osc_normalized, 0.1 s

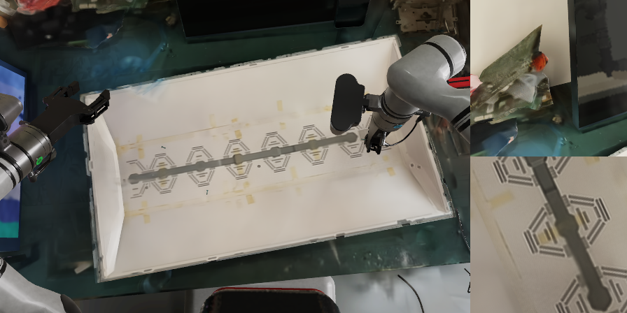R 380 -226 63, -2 -4 -100, 98 -22 -1, 3. L 424 308 231, 77 -26 -58, -30 -95 2, 54. Camera 152 14 867, 24 5 -97, 0 -100 -5

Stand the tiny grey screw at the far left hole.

[-0.011, 0.042, 0.035, 0.035, -0.013, -0.003, 1.00, -0.044, -0.073, -0.025, 0.012, 0.005, -0.079, 0.58]
